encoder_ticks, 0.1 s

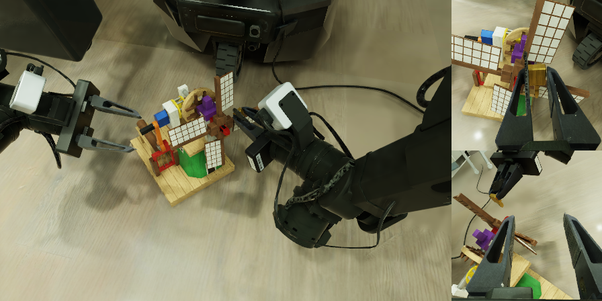R joints 28 89 -45 -38 57 -55, 272 -43 281, -4 100 -8, 92 0 -40, 44. L joints -21 94 -67 34 -49 122, 183 107 255, -55 -81 -20, -83 53 17, 15. Camera 516 163 642, -56 -14 -82, -25 97 0
2365,3056,1541,1613,2701,1424,44,1811,3121,1289,2434,1494,3431,15

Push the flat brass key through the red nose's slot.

2365,3056,1541,1613,2701,1424,45,1777,3142,1224,2508,1523,3523,0
